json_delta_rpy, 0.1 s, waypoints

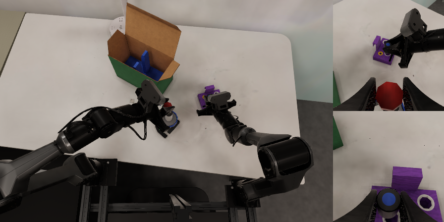R 351 -140 69, 79 35 -50, 40 -92 -2, 23. L 226 25 251, 50 -65 -57, -77 -64 6, 27. Camera -23 2 878, 34 4 -94, 12 -99 0

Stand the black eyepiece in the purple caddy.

{"right": {"position": {"x": -0.1, "y": 0.1, "z": 0.0}, "rotation": {"roll": -0.1, "pitch": 0.3, "yaw": 0.3}, "grip": 0.00}, "left": {"position": {"x": -2.1, "y": -3.0, "z": -7.0}, "rotation": {"roll": -0.4, "pitch": 0.2, "yaw": 0.9}, "grip": 0.00}}
